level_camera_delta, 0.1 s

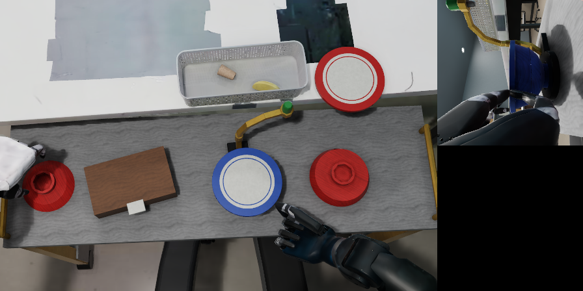R 110 1045 190, -74 -5 68, -5 100 1, 0, tips -3 102 165, -3 131 174, -13 98 123, -34 102 116, -48 104 110. L -360 1010 238, -3 100 -6, 46 7 88, 66, tips 1 106 135, 1 197 134, 10 127 91, 27 127 89, 49 130 87. Camera 1004, 0 96 28, 100 0 0

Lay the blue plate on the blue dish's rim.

R497500503500500500500i500500500 L500500500500500500503t500501500i500500500
